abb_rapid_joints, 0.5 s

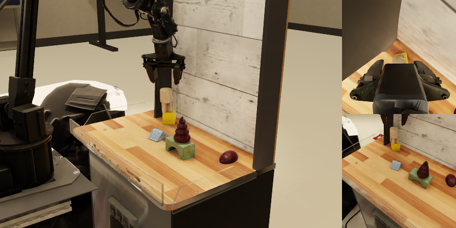R joints 16 13 10 10 51 -28, 365 122 114, 24 17 -96, 62 -79 2, 47. Camera -146 -618 351, 55 76 -34, 81 -58 0
MoveAbsJ [15.5,13.1,10.1,9.7,50.9,-28.3], vmax, fine, tool0;
g_MoveTo 46.6;

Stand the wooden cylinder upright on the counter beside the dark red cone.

MoveAbsJ [15.4,14.0,10.8,10.4,49.4,-28.7], vmax, fine, tool0;
g_MoveTo 46.0;
